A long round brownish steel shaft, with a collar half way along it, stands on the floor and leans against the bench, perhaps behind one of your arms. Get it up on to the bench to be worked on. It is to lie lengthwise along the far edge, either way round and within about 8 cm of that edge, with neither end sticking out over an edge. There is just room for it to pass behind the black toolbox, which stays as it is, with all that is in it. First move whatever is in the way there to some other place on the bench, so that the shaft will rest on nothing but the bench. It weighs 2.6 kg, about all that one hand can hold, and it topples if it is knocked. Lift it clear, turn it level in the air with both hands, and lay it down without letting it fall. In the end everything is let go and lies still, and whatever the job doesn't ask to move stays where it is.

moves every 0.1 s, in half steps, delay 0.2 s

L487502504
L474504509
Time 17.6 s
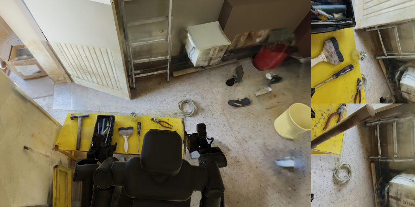C558 R564774367492559580599499511105e573766252 L424775350526559576595499469105e425745227

L443508520496494501500e448506529
L420510528490490500500e430512546
L398514532487486502500
L395516537487484502500
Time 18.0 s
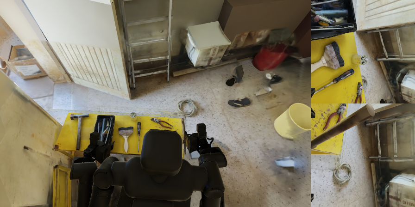C558 R564774367492559580599499511105e573766252 L417777352524561575596497471105e420746231

L397522538486484501487
L397524538486484501487
L400530536486486501480
L404536537487486502486
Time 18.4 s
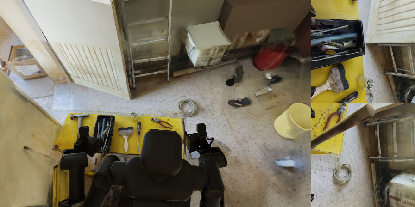C558 R564774367492559580599499511105e573766252 L396781359516570570598496481099e407749244

L408544536486484499482
L410550534484484499487
L410554534486486501482
L414558533486486499487
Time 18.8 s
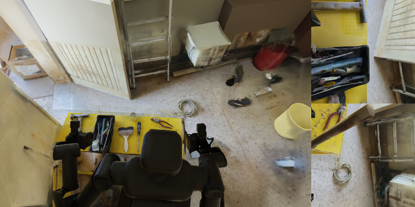C558 R564774367492559580599499511105e573766252 L376789366508576564600496492077e397749258

L419564532484484499491
L420566534484484501500
L429568531482484501500e473482578
L433570530482482501500
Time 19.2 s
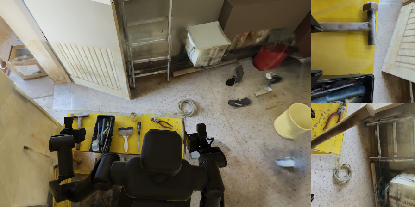C558 R564774367492559580599499511105e573766252 L358800373501583556600496503062e390747272

L451560523484484499500
L466552518484486499500
L481534515490492500500
L490522510494496499500
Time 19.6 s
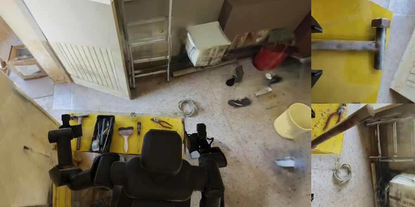C558 R564774367492559580599499511105e573766252 L346813379495589546599498515061e387744287

L495512505
hold
hold
hold
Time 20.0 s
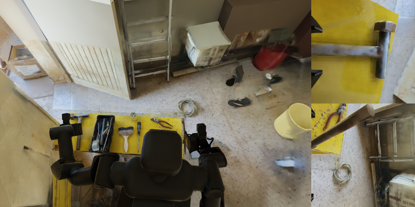C558 R564774367492559580599499511105e573766252 L344817380494591542598498519061e387743293

hold
L497506506
L494512509
L493528515500504500500
L492542521500506500500
L497546518
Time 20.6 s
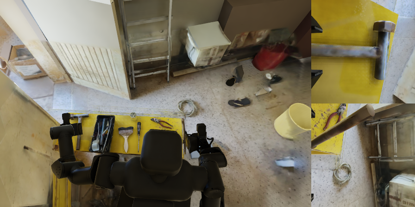C558 R564774367492559580599499511105e573766252 L343819382494590542598498518061e387743295

L499544516
L501536514
L500528510
L501518506
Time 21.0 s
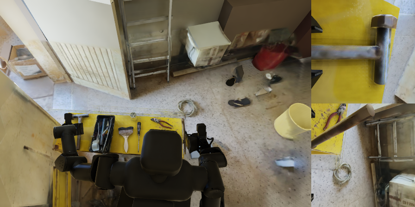C558 R564774367492559580599499511105e573766252 L342827386495590543599499516061e389743302

L501512504
L502506502500500500460
L502504500500500500460
L502502500500500500460
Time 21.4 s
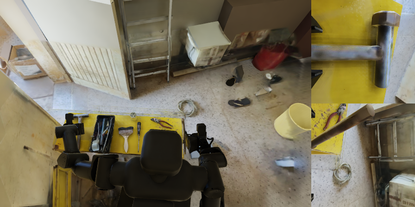C558 R564774367492559580599499511105e573766252 L342830387495590542599498516055e391743306

L500502500500500500469
L500502498500500500471
L500502498500500500471
L500502498500500500471
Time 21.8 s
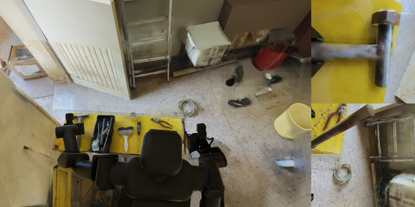C558 R564774367492559580599499511105e573766252 L342830388495590543599498516030e391743307

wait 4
L500498498496500499490
L500494498492500500490
L502490490490500500490
L501486484490500498490
L501486476
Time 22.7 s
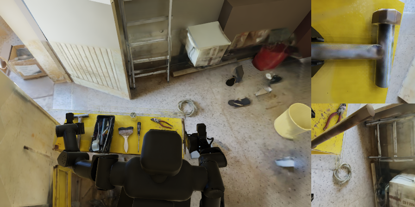C558 R564774367492559580599499511105e573766252 L343830387495592539599499516030e391743307

L501490472
L502490468
L500490467
L499488471
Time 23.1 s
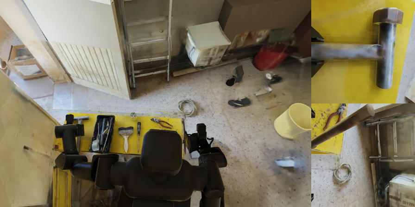C558 R564774367492559580599499511105e573766252 L344830380496594535599498516030e389743302

L499488473
L497494481509500504490
L498500491514500503490
L496502497512500502490
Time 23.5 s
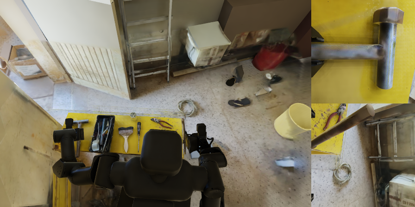C558 R564774367492559580599499511105e573766252 L345830373496593535599498516030e388745293

L496504497508498501490
L498502498504498501523
L499502496500498500523
L498502498500500500520
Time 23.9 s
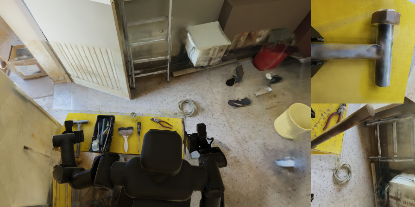C558 R564774367492559580599499511105e573766252 L345830373495591542599498515031e389747288

L500500500500500500507
hold
hold
hold
